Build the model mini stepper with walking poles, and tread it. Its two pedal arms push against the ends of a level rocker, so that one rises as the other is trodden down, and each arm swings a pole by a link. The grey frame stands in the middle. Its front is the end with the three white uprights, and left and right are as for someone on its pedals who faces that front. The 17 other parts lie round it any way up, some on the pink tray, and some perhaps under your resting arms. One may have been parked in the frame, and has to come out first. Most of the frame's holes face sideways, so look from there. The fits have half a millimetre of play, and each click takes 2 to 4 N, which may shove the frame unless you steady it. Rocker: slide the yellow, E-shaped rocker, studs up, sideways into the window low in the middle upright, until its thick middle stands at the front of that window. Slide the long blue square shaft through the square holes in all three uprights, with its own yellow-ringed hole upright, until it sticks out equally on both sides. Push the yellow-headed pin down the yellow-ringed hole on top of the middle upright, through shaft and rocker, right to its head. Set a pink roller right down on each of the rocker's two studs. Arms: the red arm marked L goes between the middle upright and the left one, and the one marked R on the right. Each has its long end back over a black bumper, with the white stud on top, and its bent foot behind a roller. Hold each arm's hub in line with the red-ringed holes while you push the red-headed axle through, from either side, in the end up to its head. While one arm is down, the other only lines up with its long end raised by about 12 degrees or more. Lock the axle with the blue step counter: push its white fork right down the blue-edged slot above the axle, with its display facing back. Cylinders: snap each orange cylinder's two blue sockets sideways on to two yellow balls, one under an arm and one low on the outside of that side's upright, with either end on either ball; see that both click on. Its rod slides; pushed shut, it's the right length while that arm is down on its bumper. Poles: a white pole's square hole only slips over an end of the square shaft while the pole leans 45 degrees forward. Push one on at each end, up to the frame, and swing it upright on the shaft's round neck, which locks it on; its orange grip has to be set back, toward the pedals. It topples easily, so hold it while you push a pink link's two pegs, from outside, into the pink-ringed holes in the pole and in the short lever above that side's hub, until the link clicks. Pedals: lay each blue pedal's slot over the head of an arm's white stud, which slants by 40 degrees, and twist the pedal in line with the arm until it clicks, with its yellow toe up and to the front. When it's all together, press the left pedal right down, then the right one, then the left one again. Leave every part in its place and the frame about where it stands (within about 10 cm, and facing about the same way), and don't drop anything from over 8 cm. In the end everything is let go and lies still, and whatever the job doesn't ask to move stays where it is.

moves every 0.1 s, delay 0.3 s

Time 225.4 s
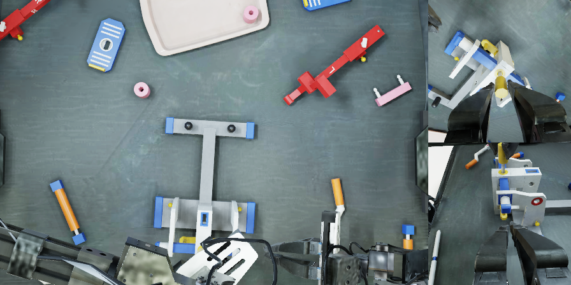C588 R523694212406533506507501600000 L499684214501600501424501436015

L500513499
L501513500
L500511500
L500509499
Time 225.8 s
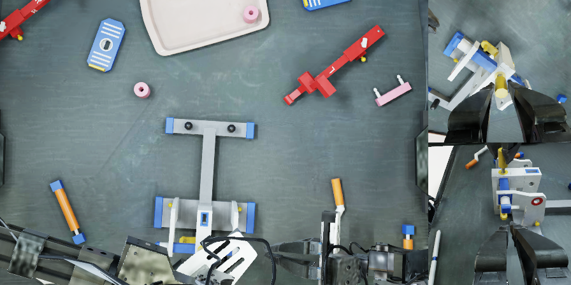C588 R523694212406533506507501600000 L499686214501600501424501436015

L500508500
L501508500
L500508500
L500506500
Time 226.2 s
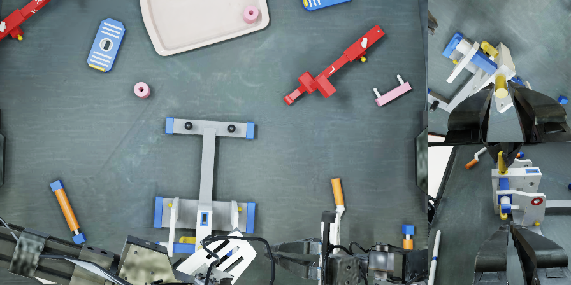C588 R523694212406533506507501600000 L499687214502600500424502436015

L500506500
L501505500
L500504500
L500502500
hold
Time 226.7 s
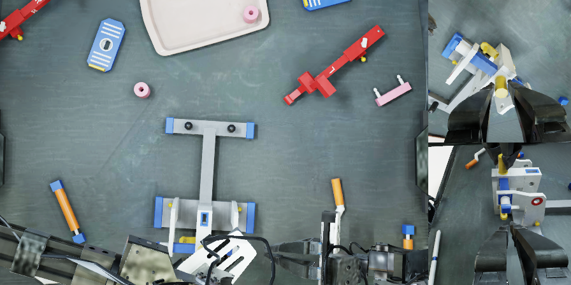C588 R523694212406533506507501600000 L499688214501600500424501435015

L500502500
L500502501
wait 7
R500489503496496499500 L500502501501500501514
R501476505491493499500 L500502501501500501514
R505467512489492499500 L500501500500500501510
R509464515490491500500 L501494500
R512468514492491500500 L501495500
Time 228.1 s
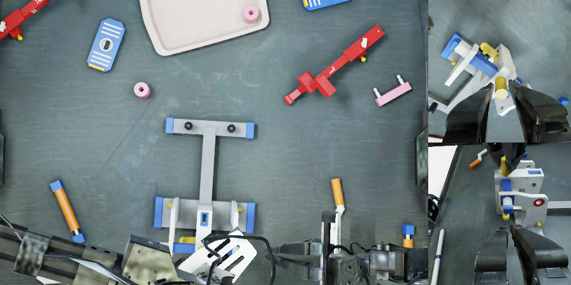C588 R523691212406534502503503600000 L499690214500600501424501435021

R517473517495491500540 L501494499
R522476519498491499540 L501495499
R523479520500492499540 L501496499
R526485522502494499529 L500486499
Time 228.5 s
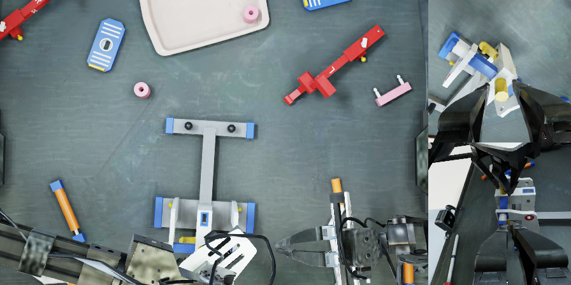C588 R526679217406533488492515599005 L499690214499600501424500435027

R530491523505495499516 L500477500
R529496523506497498506 L500473499
R529501524507499497500 L498471501500499497500
R530505525508500497500 L497470504500497495500
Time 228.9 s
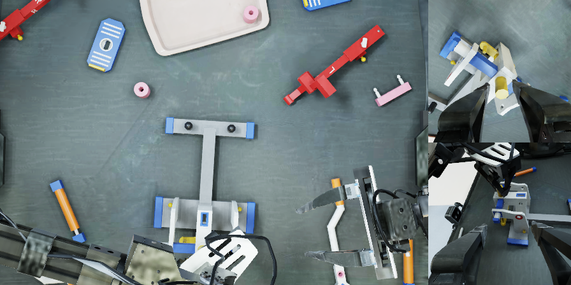C588 R535670225408532479483514597055 L499688214499600501424500435027

R520506517506500497500 L498477503500497495500
R515507515505501497500 L496480506499495493500
R515509515505501496500 L492481510499492490500
R511508512504501497500 L486477515498489486500
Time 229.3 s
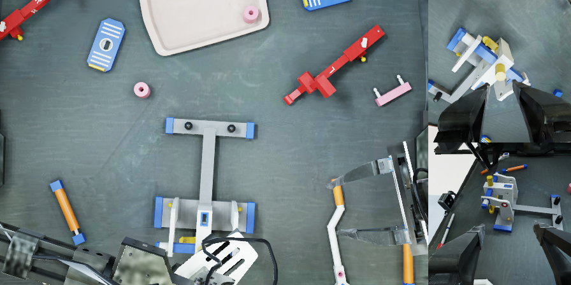C588 R545669233408534481482506598058 L499679214502600501425502434027

R505506506 L484477520498488484500
R500503501 L481479522497487482500
R499504500 L478482523496487482500
R499503501 L475485522495488482500
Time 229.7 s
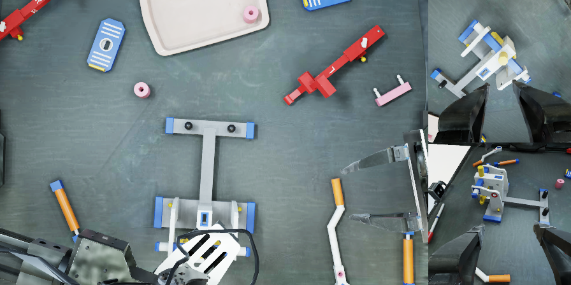C588 R550670237408537484483500598058 L496671218515599500433510427027

R499504501 L474489522495489483500
R499504500 L472493521494489483532
R499503501 L471496520494490483532
L470501519493491483520
